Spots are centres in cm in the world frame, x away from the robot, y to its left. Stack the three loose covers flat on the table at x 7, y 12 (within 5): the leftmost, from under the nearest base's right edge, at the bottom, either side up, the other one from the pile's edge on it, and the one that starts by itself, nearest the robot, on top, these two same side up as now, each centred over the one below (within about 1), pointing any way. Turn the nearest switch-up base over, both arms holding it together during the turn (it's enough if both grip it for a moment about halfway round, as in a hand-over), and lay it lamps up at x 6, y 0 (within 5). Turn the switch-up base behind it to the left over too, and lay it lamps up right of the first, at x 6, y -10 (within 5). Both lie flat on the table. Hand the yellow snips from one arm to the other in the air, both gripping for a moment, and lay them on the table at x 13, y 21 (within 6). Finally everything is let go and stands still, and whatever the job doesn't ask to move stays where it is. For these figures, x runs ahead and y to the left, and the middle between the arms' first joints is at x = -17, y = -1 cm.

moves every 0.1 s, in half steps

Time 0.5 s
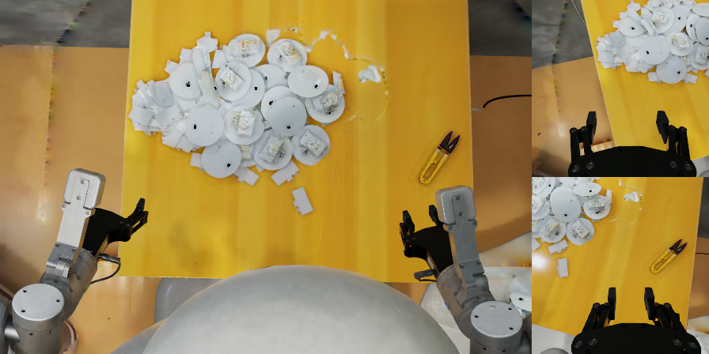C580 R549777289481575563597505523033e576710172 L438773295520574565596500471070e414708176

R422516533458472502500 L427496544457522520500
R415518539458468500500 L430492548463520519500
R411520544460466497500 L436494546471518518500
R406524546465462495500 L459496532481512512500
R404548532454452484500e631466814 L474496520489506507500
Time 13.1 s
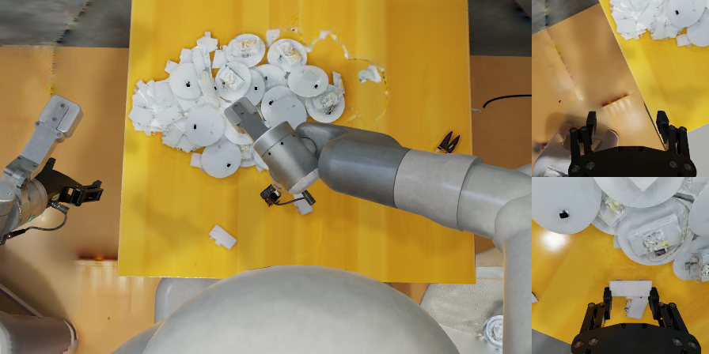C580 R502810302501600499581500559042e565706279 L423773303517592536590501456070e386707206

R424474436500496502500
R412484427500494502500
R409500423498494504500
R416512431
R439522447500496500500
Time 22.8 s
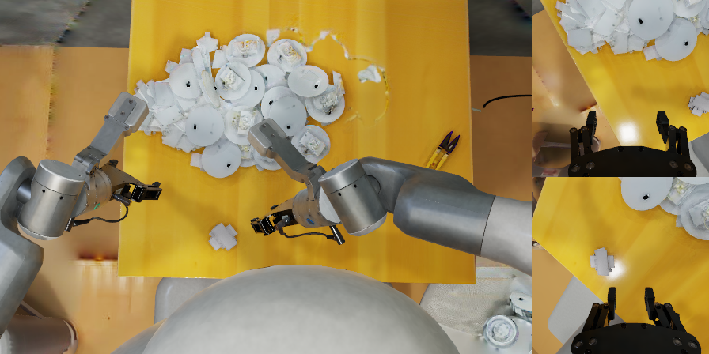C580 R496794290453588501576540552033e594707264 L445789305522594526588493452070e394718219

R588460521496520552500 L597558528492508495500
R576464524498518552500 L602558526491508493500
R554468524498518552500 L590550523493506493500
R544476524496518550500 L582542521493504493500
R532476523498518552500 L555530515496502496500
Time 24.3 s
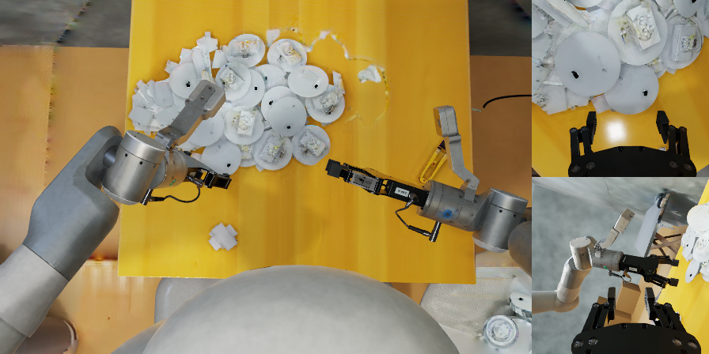C580 R518772306405490529501594533033e601714244 L470804311529594517584484448070e405725238

L504502498
hold
hold
hold
hold
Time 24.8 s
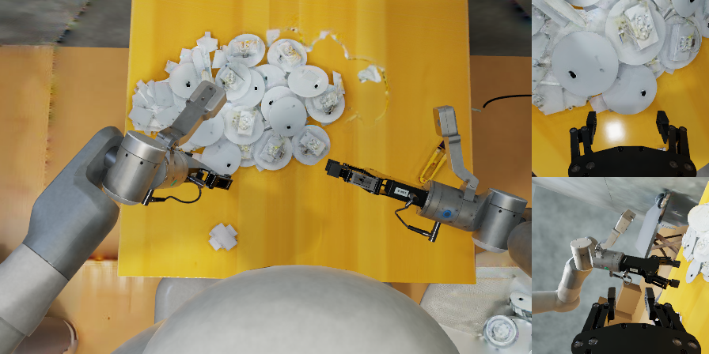C580 R518772306405490529500594533033e601714244 L470804311529594517584483448070e405725239

hold
hold
L502504500
L504508500
L508516501
L512524501e500494518
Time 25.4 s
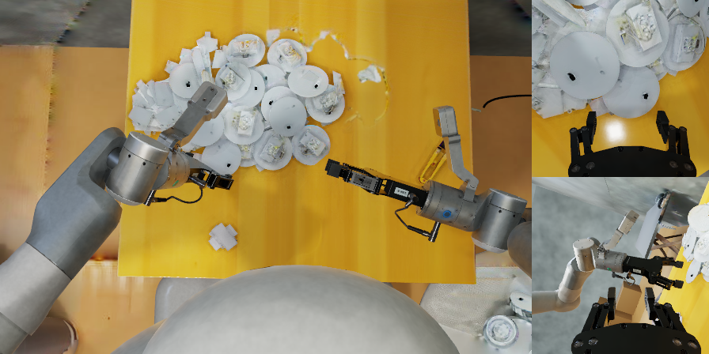C580 R518772306405490529500594533033e601714244 L471807311530594517584483449070e406725240

L516524503e500494524
L509520509
L509512511
L511506509
L506502505
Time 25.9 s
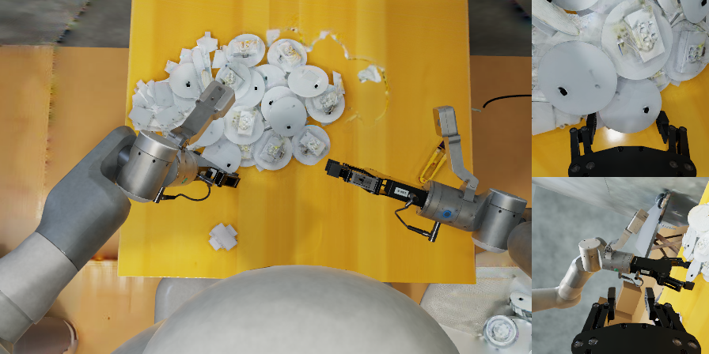C580 R518772306405490529500594533033e601714244 L473811313529594517584483449070e407725244

L506500503e493492515
L504500502500502498494e491490513
L496500504502502502494
L498500500500500500488
L502500498500500500488
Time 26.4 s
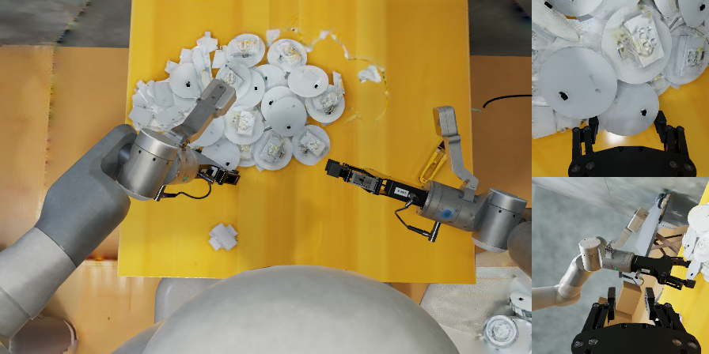C580 R518772306405490529500594533033e601714244 L473811314529594517584483448065e406724245

L502500496500502500488
L502500496500502500494
L500500498500500500494
L500500500500500500494
L500500500500500500504
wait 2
L500498498
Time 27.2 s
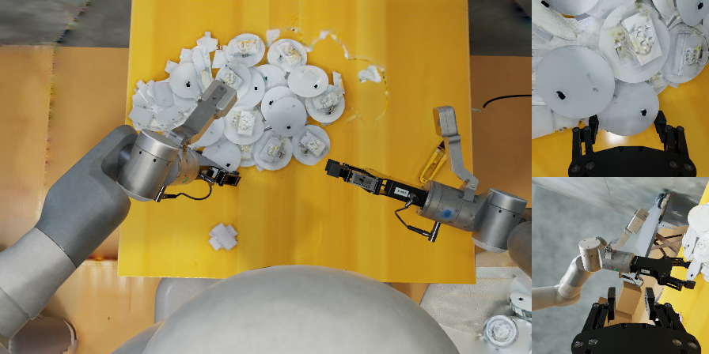C580 R518772306405490529500594533033e601714244 L474811313530594517584483448065e406724245

L500496496
L499494490
L499490486
L498478482e480488496
L498468480e474484496
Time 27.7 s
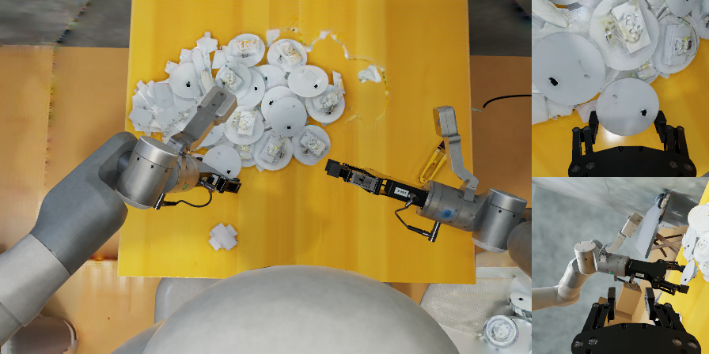C580 R518772306405490529500594533033e601714244 L474807309530594517584483448065e403723243

L503458484499500492500
L511452483497498484500
L517454485492494471500
L527456486487490459500
L525460492486488453500
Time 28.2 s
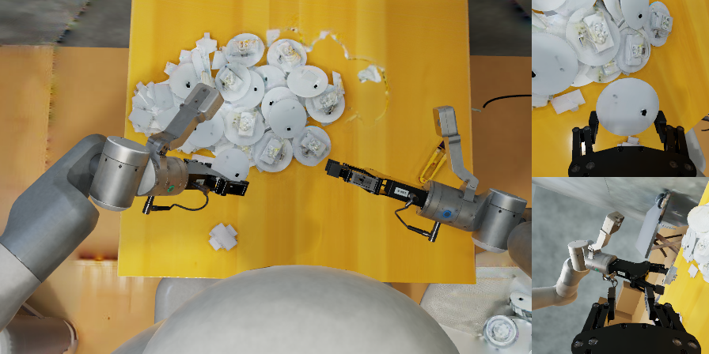C580 R518772306405490529500594533033e601714244 L480795305553584512578457454065e396719240

L530462494486488449500e473480492
R494500501 L526468494484488449500e481486492
R490500501 L526468494484488449500
R484502501 L530466494484488449500
R478502502e493510491 L530468494484488449500
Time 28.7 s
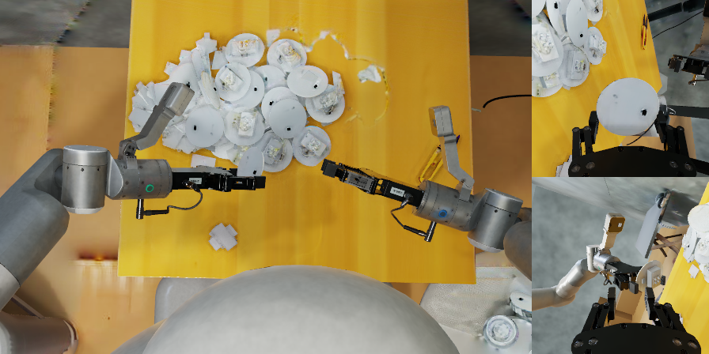C580 R516772306405490529500595533033e601715244 L489784303586550509550419470065e394718237

R476500502e491510491 L534466493484488447500
R476500500 L534466493482488447500
R476500500500500498500 L534466493482488449500
R478500500 L534468493484488451500
R482500500 L528478494487490461500
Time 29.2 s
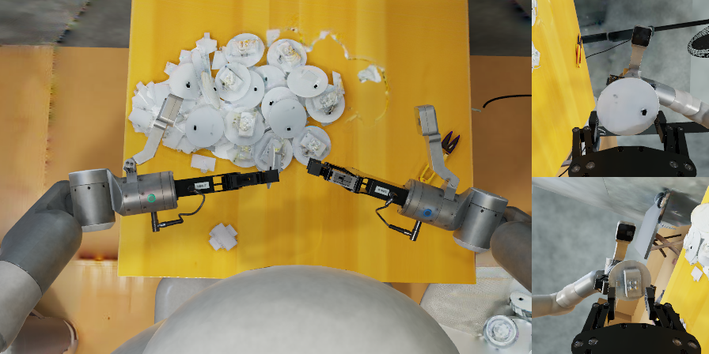C580 R511772306405491530501595532033e599717243 L498774302599507515509401487065e401723235

R486500499 L522484494490492471500e535524489
R492500499 L512492497495496484500
R496500498 L506498498498498494500
hold
hold
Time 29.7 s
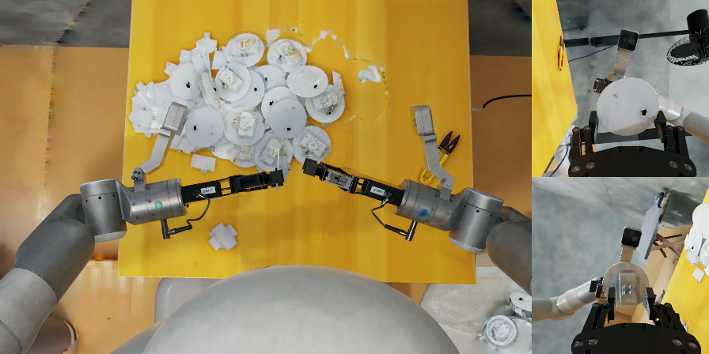C580 R509772306405491530501595532033e598717244 L500773301598498517499400491065e405726234

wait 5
R494500501500500502500
R488500499
R478500500502500506500
R472500498505500508500
R468500499505500508500
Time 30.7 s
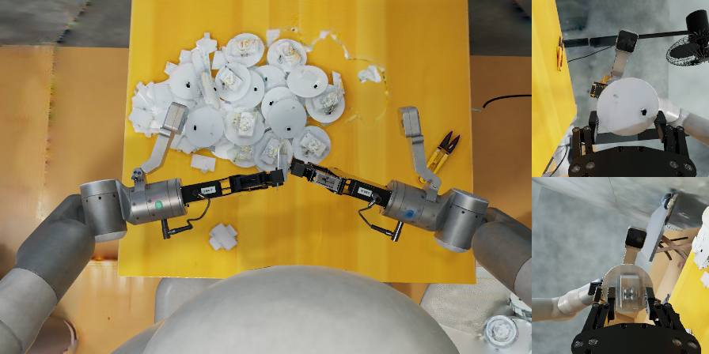C580 R504772306405486529497594535033e594720244 L500773301598497517499400491065e405726234

R470500499502500506500
R478500500
R488500499
hold
hold
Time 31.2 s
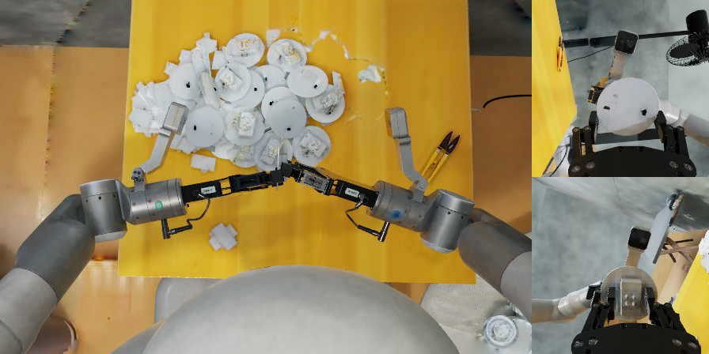C580 R500772306406484529495593536033e591721245 L500773301598497517499400491065e405726234

R500502500500500500494
R500502500500500500494
R500500500500500500488
R500500500500500500488
R500500500500500500488
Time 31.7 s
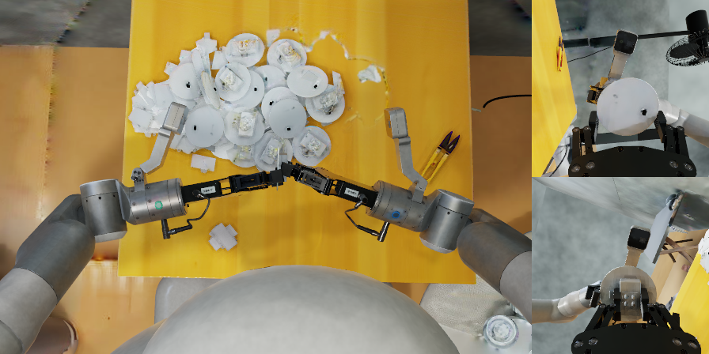C580 R500772306406484529495593536019e591721245 L500772301598497517499400491065e405726234

R500500500500500500489
R500500500500500500490
R500500500500500500494
R500500500500500500494
R500500500500500500494
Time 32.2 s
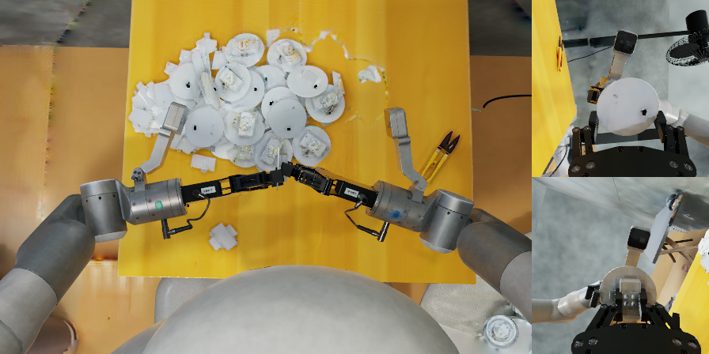C580 R500772306406484529495593536017e591721245 L500772301598497517499400491065e405726234

R500500500500500500504
hold
hold
L500502500500500500514
L500502500500500500505
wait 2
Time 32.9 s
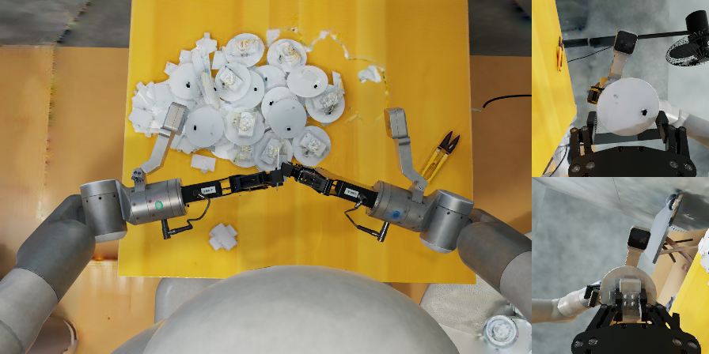C580 R500772306406484529495593535017e592721245 L500773301598497517499400491069e405726234

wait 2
R502500500502500498500 L492500499
R502502498 L486500497
R509506493503496486500 L468506499505502508500
R517512489506492475500 L456510500507504515500
R523518486513490463500 L447516512512506529500
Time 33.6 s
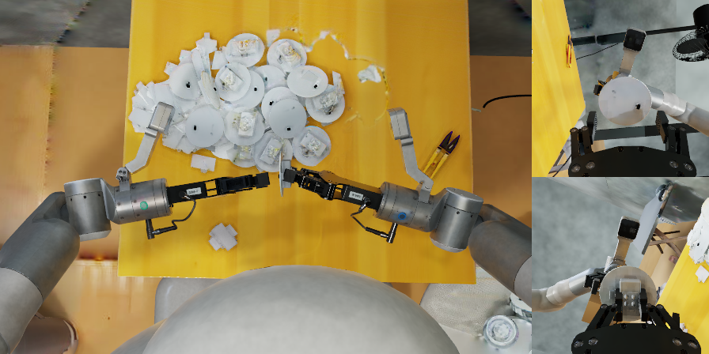C580 R502775304403496525506592539017e597718245 L493775301599505515507401487069e401723234

R519526482514486453500 L446522523517508539500
R508528477516484450500 L444522531522510544500
R500532476516484449500 L445524535524512550500
R492534473516484449500 L447524537524512552500
R490534475516484449500e516482501 L449524536524512552500
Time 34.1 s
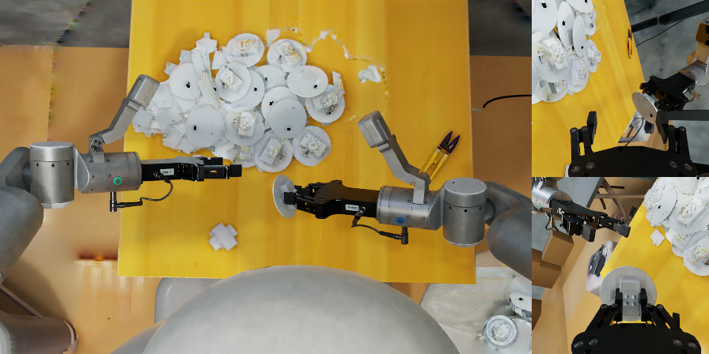C580 R503787297410541514542574554017e606708246 L479783308589545511546418466069e392716238

R486534475516484449500e506492503 L453528536524512550500
R486532475516484450500 L457530538524512550500
R486534471516482449500 L465536537524512550500e507502515
R484534473516482449500 L471538539524512550500e516510519
R480532474516482450500 L479538538522510548500
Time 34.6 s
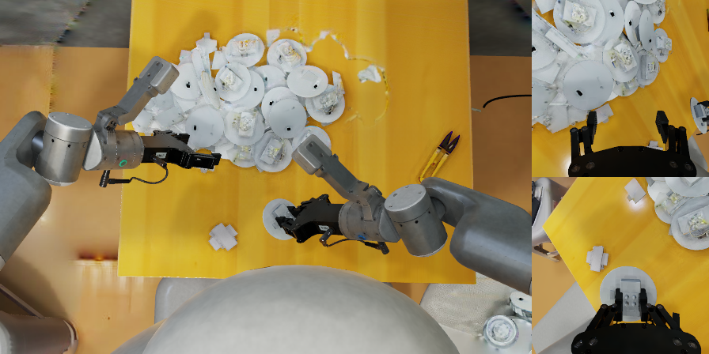C580 R501799289439578511562538569017e603709250 L468794318559579517572457446069e392714242

R480534474516482450500 L479538538522512548500
R478534472514484453500e437546515 L485532531517510539500
R478534474514484455500e426552508 L490524525514508529500
R480534476509488465500 L491514515509504517500
R484534481506490473500 L497506506503502508500
